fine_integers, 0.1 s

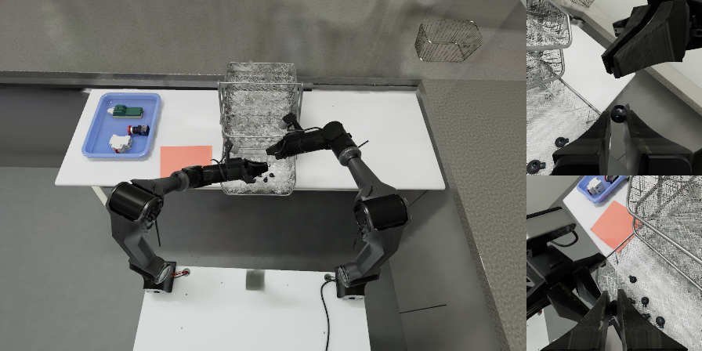R 343 -39 220, 15 80 -58, 75 -48 -46, 6. L 306 -18 179, 29 -94 -20, -75 -35 56, 14. Camera -161 -27 978, 48 1 -88, 3 -100 0
34345,-3905,22007,-20960,-8729,-6397,608,30623,-1836,17933,17641,-6006,8983,1409

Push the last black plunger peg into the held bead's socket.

33153,-2525,21486,-20232,-8474,-6072,84,30618,-1836,17927,17641,-6007,8980,0
